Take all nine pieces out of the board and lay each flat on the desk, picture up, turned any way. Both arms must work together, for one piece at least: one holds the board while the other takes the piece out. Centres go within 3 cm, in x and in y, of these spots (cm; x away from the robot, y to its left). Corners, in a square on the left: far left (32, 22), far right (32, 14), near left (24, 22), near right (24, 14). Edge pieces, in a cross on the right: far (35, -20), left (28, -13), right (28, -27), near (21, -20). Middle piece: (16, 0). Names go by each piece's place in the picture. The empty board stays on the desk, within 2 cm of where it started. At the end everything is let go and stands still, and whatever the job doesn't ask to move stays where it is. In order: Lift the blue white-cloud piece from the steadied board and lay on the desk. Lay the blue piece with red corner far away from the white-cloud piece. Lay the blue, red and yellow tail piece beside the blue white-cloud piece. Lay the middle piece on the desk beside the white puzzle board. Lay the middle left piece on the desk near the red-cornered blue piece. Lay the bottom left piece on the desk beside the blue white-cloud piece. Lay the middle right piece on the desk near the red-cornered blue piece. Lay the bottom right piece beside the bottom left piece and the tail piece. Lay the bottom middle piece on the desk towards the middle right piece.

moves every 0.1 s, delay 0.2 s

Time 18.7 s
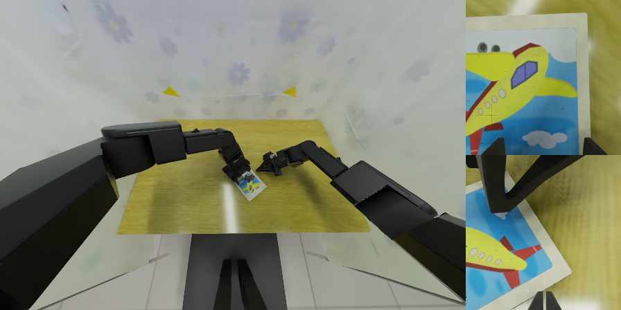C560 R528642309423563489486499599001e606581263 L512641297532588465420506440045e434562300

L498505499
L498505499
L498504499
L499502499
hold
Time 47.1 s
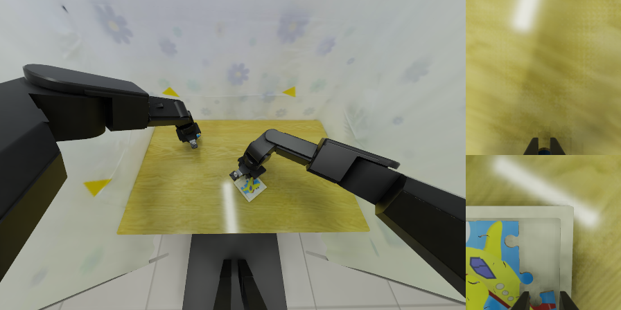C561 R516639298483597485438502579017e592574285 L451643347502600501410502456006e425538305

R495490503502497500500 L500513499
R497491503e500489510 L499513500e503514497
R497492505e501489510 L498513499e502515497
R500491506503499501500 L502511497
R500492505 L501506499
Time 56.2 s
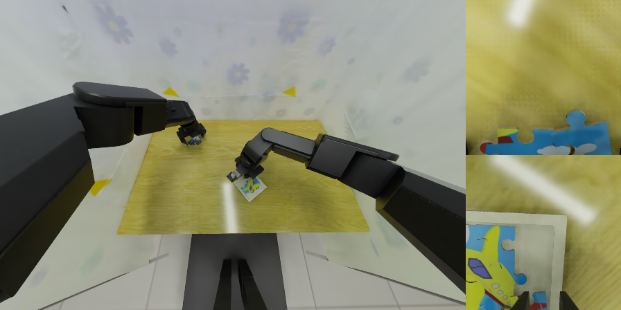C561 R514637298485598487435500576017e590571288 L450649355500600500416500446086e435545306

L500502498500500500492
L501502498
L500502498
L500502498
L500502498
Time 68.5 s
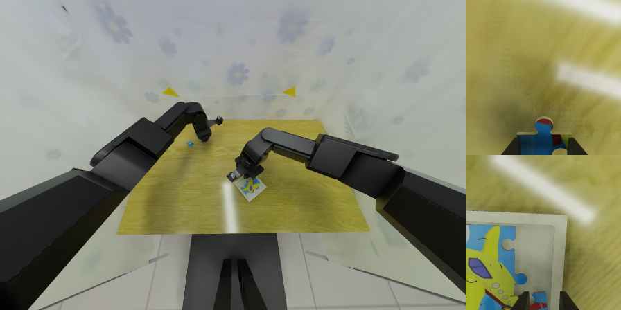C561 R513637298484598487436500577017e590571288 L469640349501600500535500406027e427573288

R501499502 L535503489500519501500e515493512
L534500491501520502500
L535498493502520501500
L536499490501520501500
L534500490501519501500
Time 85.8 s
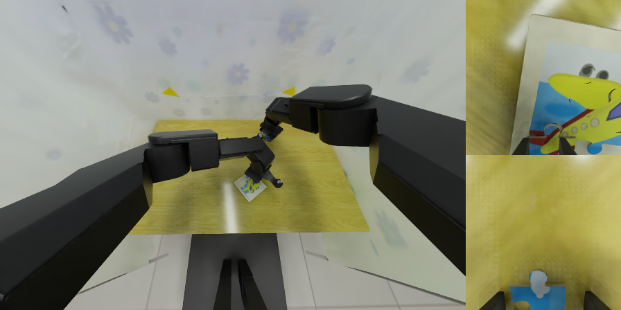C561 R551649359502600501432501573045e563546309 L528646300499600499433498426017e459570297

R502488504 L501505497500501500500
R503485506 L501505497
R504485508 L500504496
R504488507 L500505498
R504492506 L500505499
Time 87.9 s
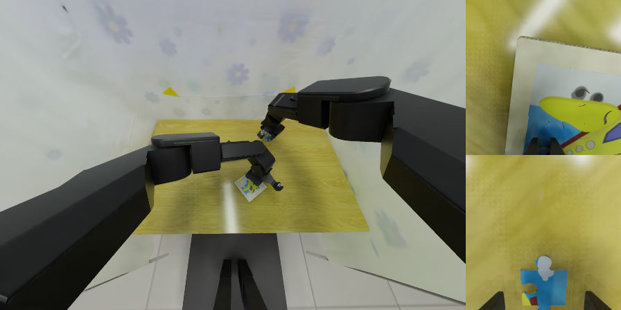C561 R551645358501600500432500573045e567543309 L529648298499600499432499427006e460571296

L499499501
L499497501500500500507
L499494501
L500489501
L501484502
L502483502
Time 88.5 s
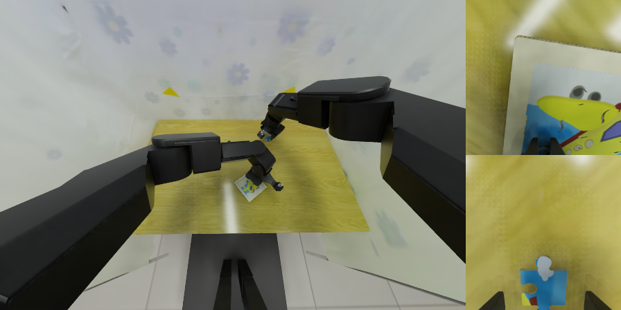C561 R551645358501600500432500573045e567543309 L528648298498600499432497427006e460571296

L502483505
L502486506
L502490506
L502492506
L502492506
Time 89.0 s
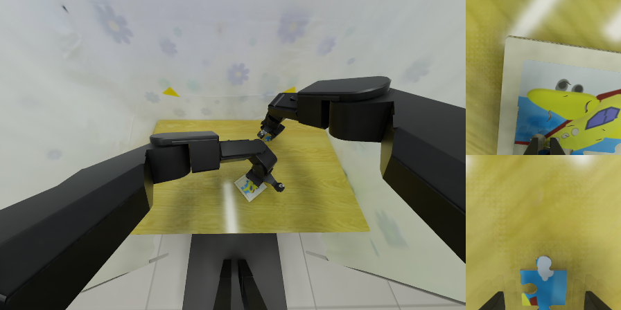C561 R551645358501600500432500573045e567543309 L528645297497600498432496427006e459570297

L501492506
L501492506
L502493505
L502496502
L501499500
hold
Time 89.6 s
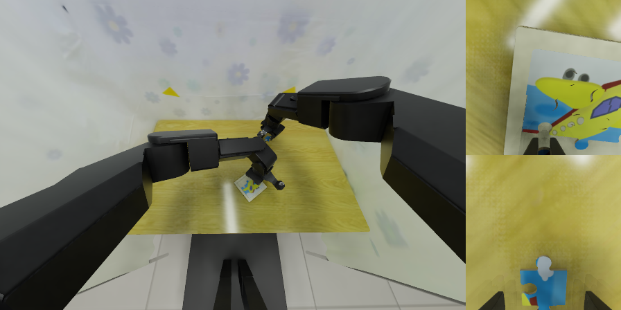C561 R551645358501600500432500573045e567543309 L528643298498600499432498427006e458569298

hold
hold
L495498504
L490496509
L480495518500501500500
L475495522
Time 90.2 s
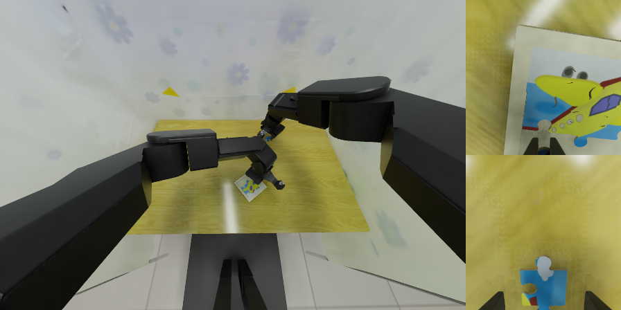C561 R551645358501600500432500573045e567543309 L527642299499600499432498427006e457569298

L471498526502502501500
L471500525501504500500
L473501524500505500500
L471502527501504501500
L470502527501503501500
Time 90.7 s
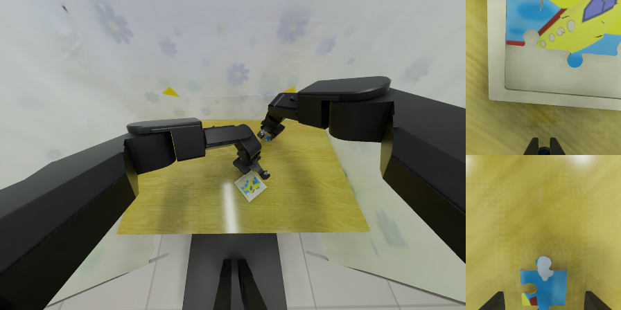C561 R551645358501600500432500573045e567543309 L514640309500600498426499433006e448562301

L468504527501503502500
L467504526501503502500
L468504526501503502500
L465506524501504503500
L464507524501504503500
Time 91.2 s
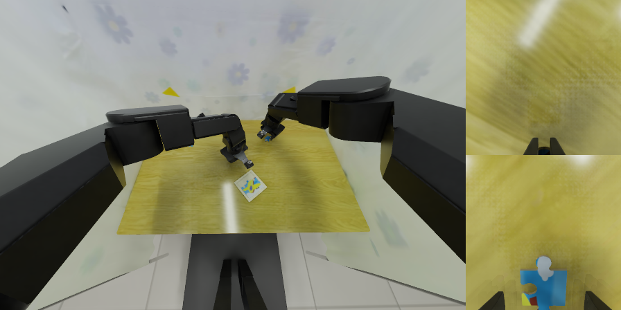C561 R551645358501600500432500573045e567543309 L503640321503600499421501439006e442556304

L464507524501504503500
L463507524501504504500
L462507524501504504500
L462506525501504504500
L460506525501504504500
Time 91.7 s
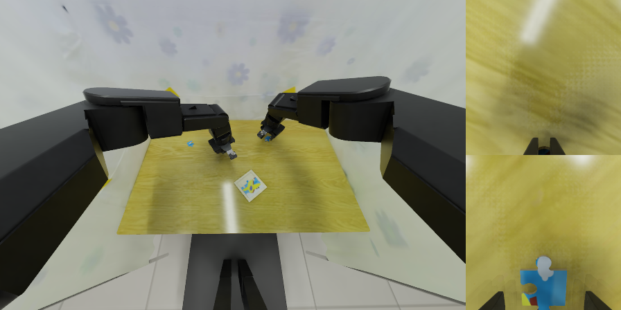C561 R551645358501600500432500573045e567543309 L490641332503600499415502447006e438546307

L461506526501504504500
L471505517501501504500
L474507515501500504500
L478508514500503502500
L474508516501502504500
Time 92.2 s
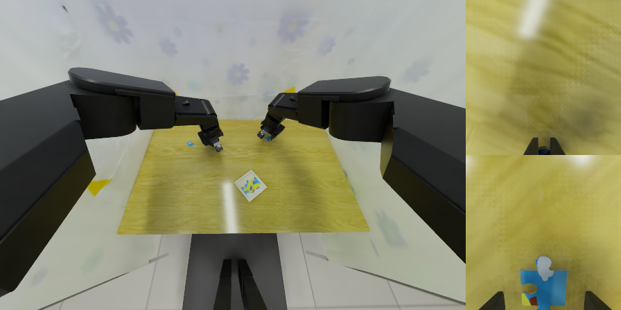C561 R551645358501600500432500573045e567543309 L477641342503600499412502453006e438540309

L480505513502500503500
L487509508502500503500
L490513504
L490515502
L494515499
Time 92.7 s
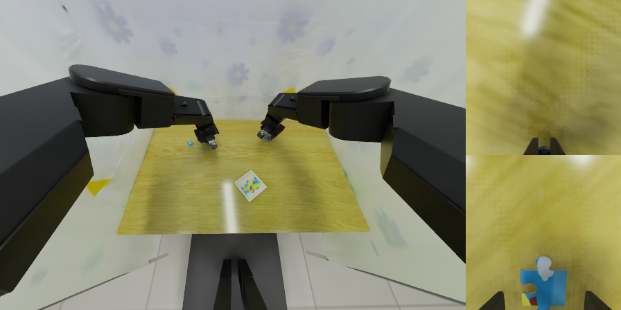C561 R551645358501600500432500573045e567543309 L471643347502600501410503456006e438540309

L496516497e504515497
L496513498e503514497
L499512497
L499511500
L499509501
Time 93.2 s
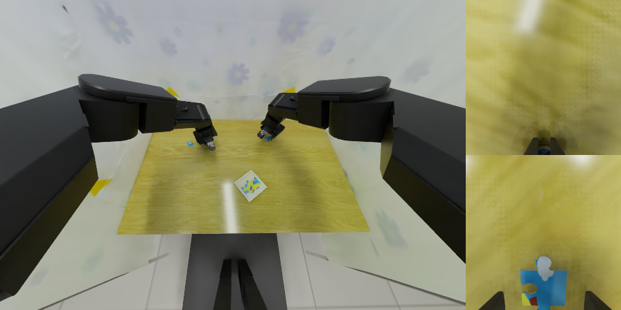C561 R551645358501600500432500573045e567543309 L469647347500600501410501456006e439543308

L500507500
L501505499
L500505500
L501505500
L500505500
L500504498
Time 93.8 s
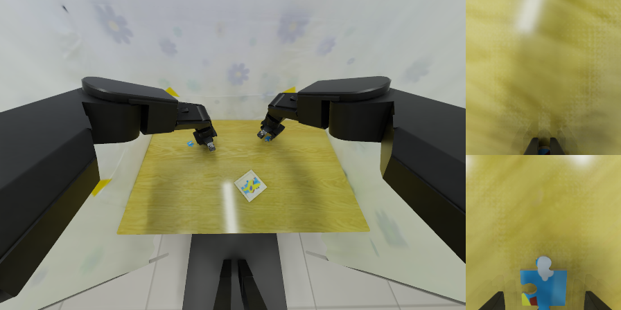C561 R551645358501600500432500573045e567543309 L469649347500600501410501456006e439544308

L500504498
L500504497
L499504498
L500503498
L500503498
L500502498
L500502498499500500514
L500502498499500500512
L499502498499500500507
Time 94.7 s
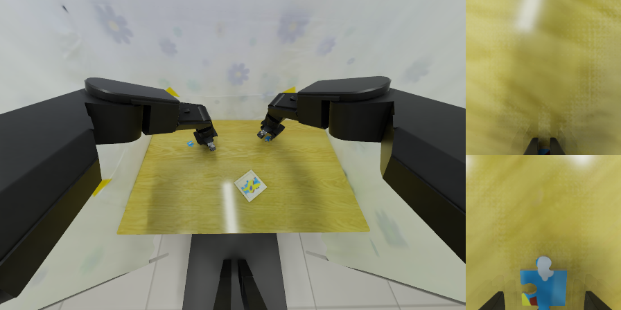C561 R551645358501600500432500573045e567543309 L469649348500600501410501456009e440544308

L498502498
L498502499
L498502498
L498495499
L498488499
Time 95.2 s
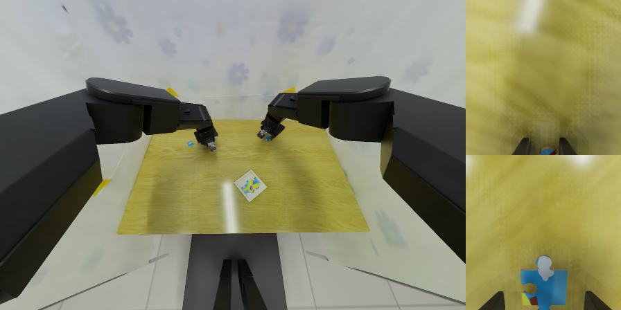C561 R551645358501600500432500573045e567543309 L470649348501600501410501456017e440544308

L504476497
L510466496
L523468494503500497500
L533478489503498497500
L537488479501499496500
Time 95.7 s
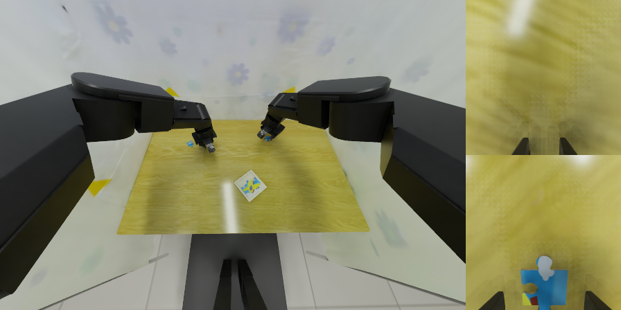C561 R551645358501600500432500573045e567543309 L470642343496600500412497453017e436542307

L535494475500499496500
L535494474500499496500
L534492478501499497500
L536491478500499496500
L538491478500499496500
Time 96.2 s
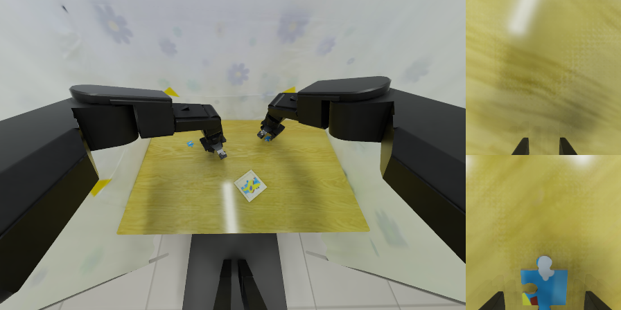C561 R551645358501600500432500573045e567543309 L481641332496600500414497449017e434546306

L537491479501498496500
L537492479501498496500
L535492479501498496500
L536492479501498496500e512510498
L534491479501498497500e513504502
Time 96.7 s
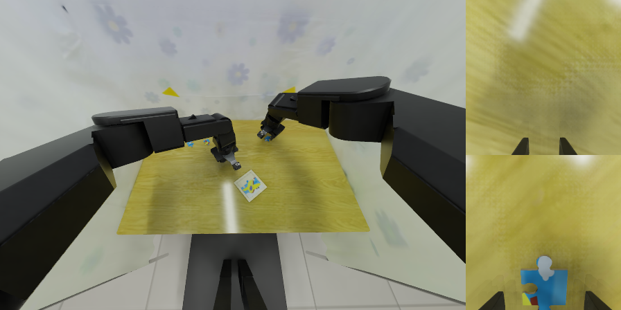C561 R551645358501600500432500573045e567543309 L494641319497600499417497444017e436558301

L527492483503500500500
L530493480502499498500
L529496477500499498500
L521495485
L516499492
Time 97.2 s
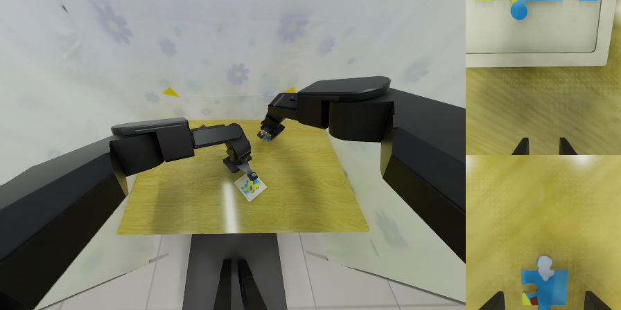C561 R551645358501600500432500573045e567543309 L509640305499600499421499439017e442564299

L513503493502500499500e510500502
L513506490e511503501
L509503493
L507503497
L505504500
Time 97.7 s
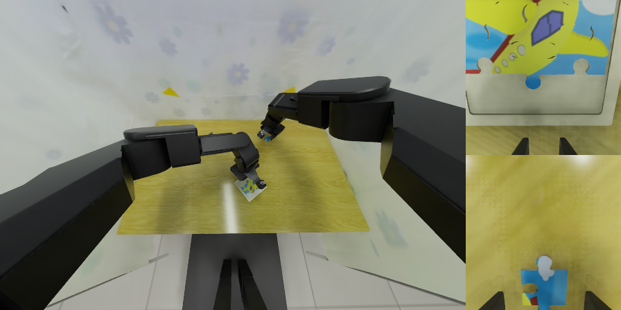C561 R551645358501600500432500573045e567543309 L515642300500600499421500439017e446567298

L504504501
L503502502
L502502503
L503503504
L503504503
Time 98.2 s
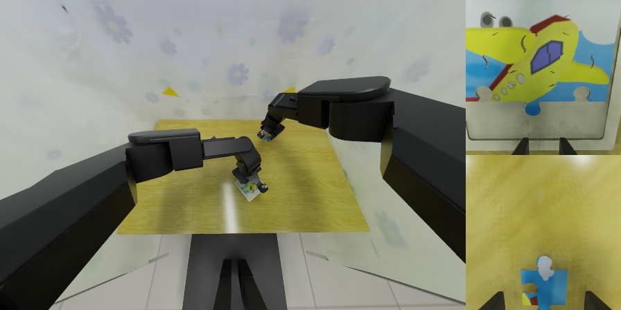C561 R551645358501600500432500573045e567543309 L516644298501600499420500439017e447569297

L503504502
L502502503
L501500504
L501499506
L501499506
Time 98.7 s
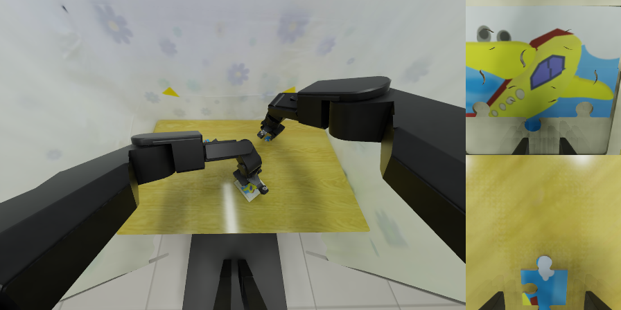C561 R551645358501600500432500573045e567543309 L517646297501600499420500439017e449570297

L501498506
L501498505
L501498505
L500499504
L500499504
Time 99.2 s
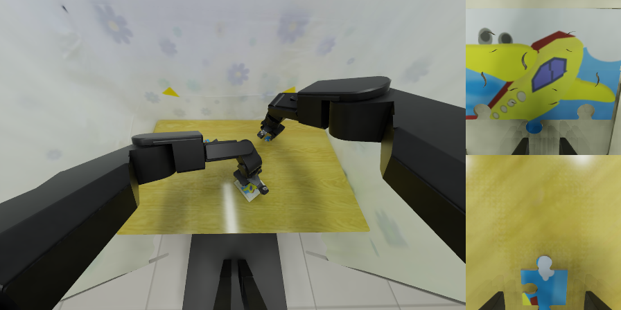C561 R551645358501600500432500573045e567543309 L517646297501600499420500439017e449570297

L500499503
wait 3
L502502500
L504504499
L505506499500501501500
L504508497499502501500
L502508497
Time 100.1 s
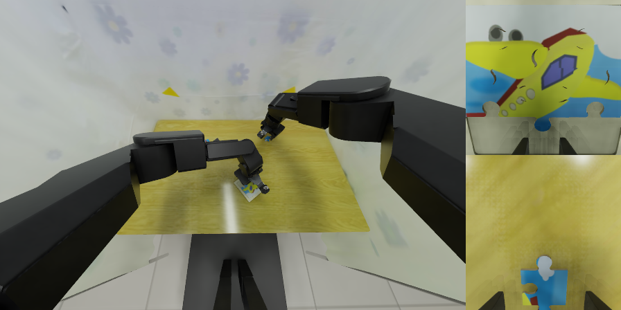C561 R551645358501600500432500573045e567543309 L519647298501600500420501440017e450570297

L499508498
L498506499
L499504498
L500503498
L500502497
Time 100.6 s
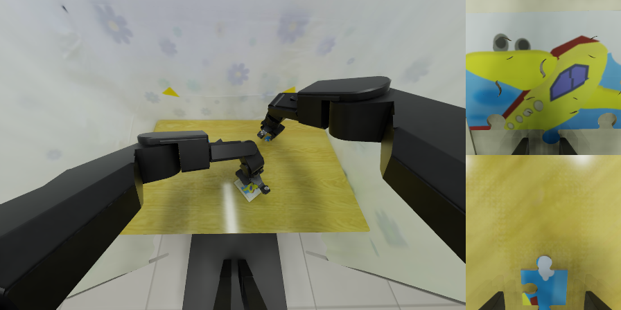C561 R551645358501600500432500573045e567543309 L519648299500600500420500441017e452570297

L499502498
L500502497
L500502497
L500502498
L500502498
L500501499
L499502499
L500502499
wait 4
L499501499500500500489
L499501499500500500489
L500501500
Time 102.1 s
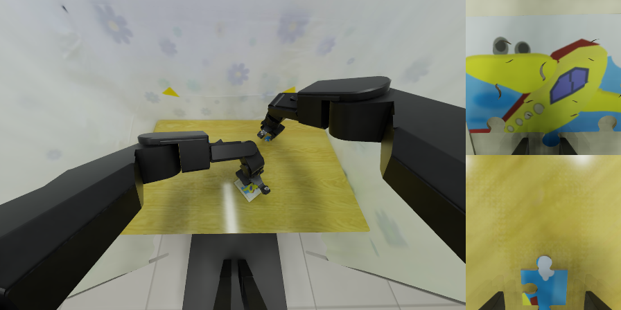C561 R551645358501600500432500573045e567543309 L519649298500600500419500441011e452570297

hold
L499499502
L499498503
L500495503500500500508
L501492503
L501487504
L501483505
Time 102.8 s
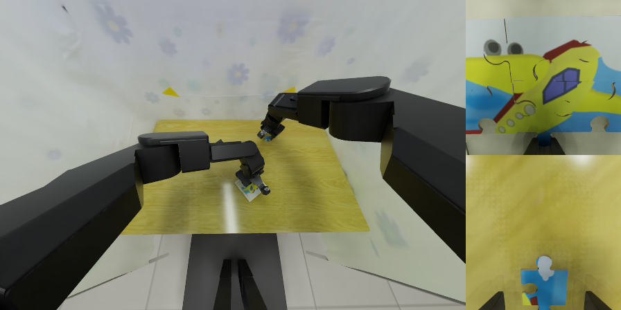C561 R551645358501600500432500573045e567543309 L519648298499600499419499441006e452570297

L502482505
L502482508502500498500
L503486510502500498500
L503489509502500498500
L502491509
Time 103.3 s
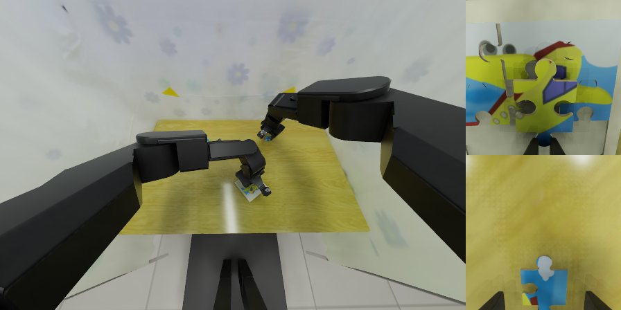C561 R551645358501600500432500573045e567543309 L519645296498600498419498441006e451569297

L503491508
L502491509
L502491509
L502494507
L501498503
hold
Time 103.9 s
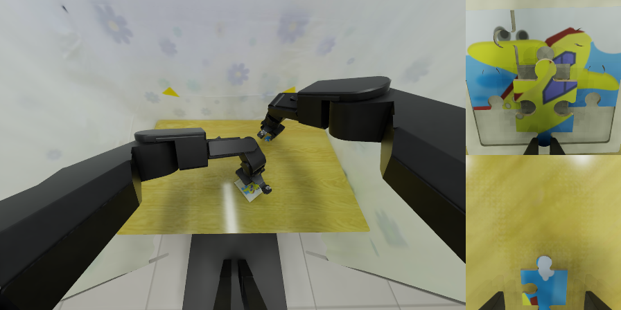C561 R551645358501600500432500573045e567543309 L519643298499600500419499441006e451568298

hold
L496498504
L493497508
L485496517500501500500
L480495523501502500500
L476498528502503500500
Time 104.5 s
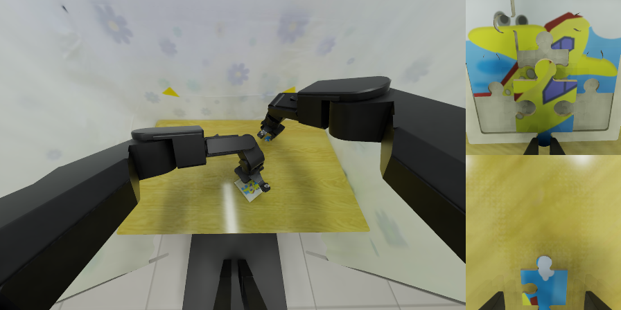C561 R551645358501600500432500573045e567543309 L517642299500600499419499442006e449567299

L476500526501505500500
L478502523500506501500
L477504525501507501500e497474513
L476511522501506502500e501475513
L471518522502506505500
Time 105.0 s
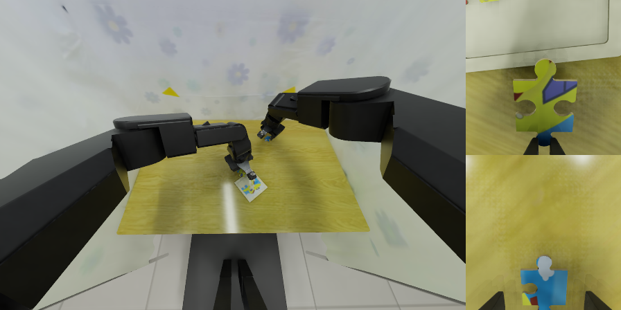C561 R551645358501600500432500573045e567543309 L508640312505600498413503451006e444559302

L481523510500503504500
L488525503500500504500
L494520501
L497517497
L498512496
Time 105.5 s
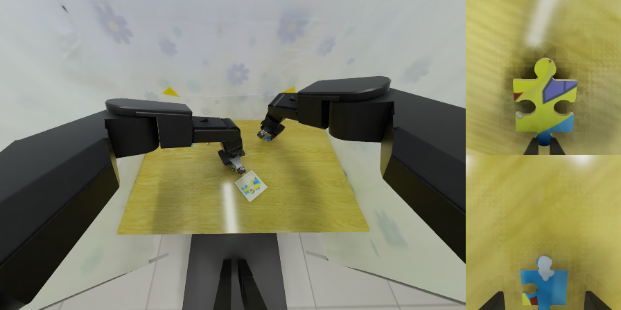C561 R551645358501600500432500573045e567543309 L501646319502600501411502455006e444553305

L497509497
L497508498500501502514
L497508498500501502512
L497508498500500502507
L499506498
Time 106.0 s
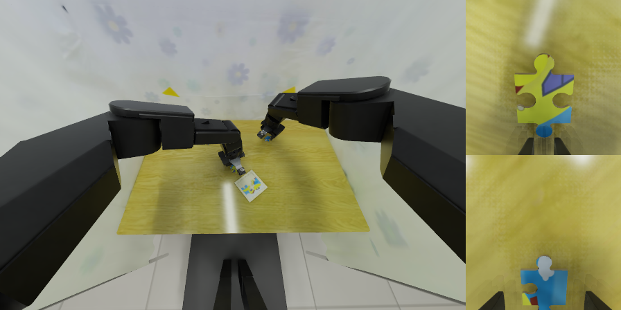C561 R551645358501600500432500573045e567543309 L501648319501600501410501456014e445554305

L500504498
hold
R498500494500501500472 L500495500
R495500488500501500472 L500489500
R489499478499500502485 L500478503
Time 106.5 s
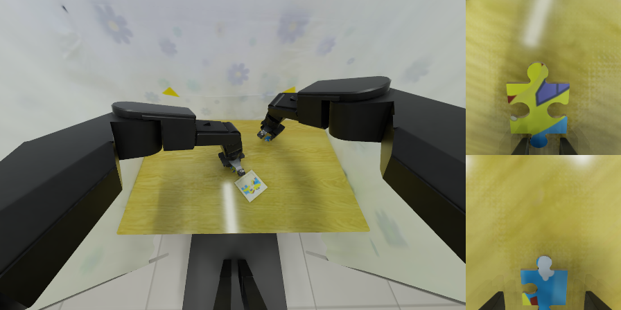C561 R552645358502600501433501574033e570543309 L500649318499600501410500456018e445553305

R486498471 L500468506
R482498465498499503500 L491470521502500497500
R480499464498500503500 L485479528502500497500
R480502461498500502500 L478489529
R481504459498499502500 L474495527
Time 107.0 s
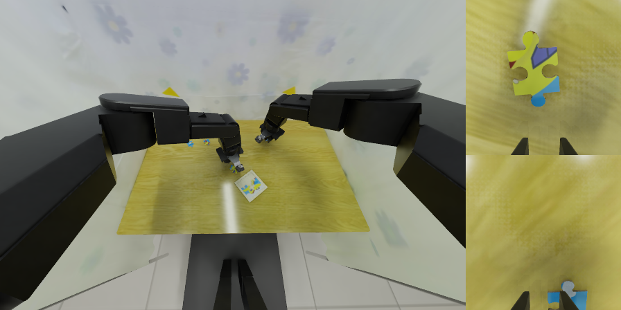C561 R547641347503600503435500576017e581543306 L498640322501600499410501456018e442548307

R482502461498499503500 L472497528
R483500462498500503500 L471495531501498502500
R484500463 L476495527502498502500
R484501463498500502500 L481495522502498502500
R484501462e512522485 L488498511
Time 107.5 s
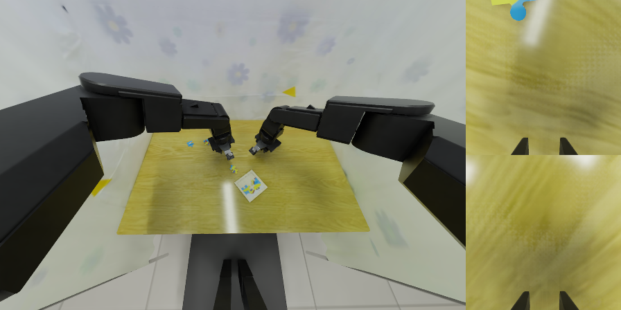C561 R540641332502600502436500577017e589549302 L489639332501600499410501457018e440541309

R485500463499500501500e510522485 L492498508
R483500461498501502500 L495497505
R485500464 L496497505
R485499465 L496497505
R486499463498500501500 L496498504
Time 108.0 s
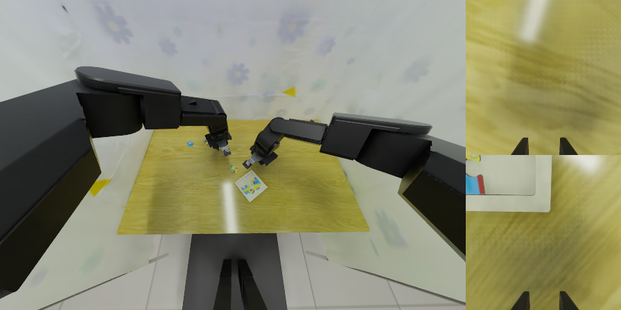C561 R533639314502600501438500578017e594557296 L486638335500600499410500456018e440539309

R486500461 L497500502
R488501464498500501500
R493503472
R495509479
R496513484
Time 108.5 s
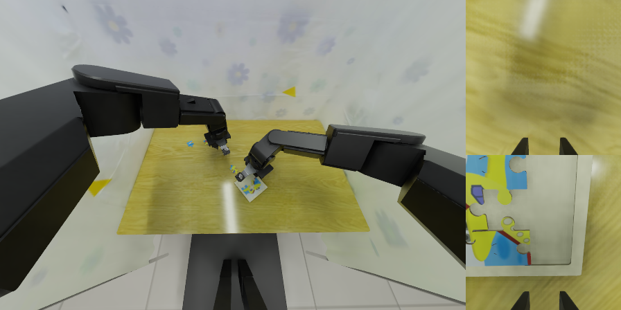C561 R527637302501600501439500579017e595561293 L485638336500600500410500456018e440539309

R495515482
R495512485
R495510489
R494510492
R493510491
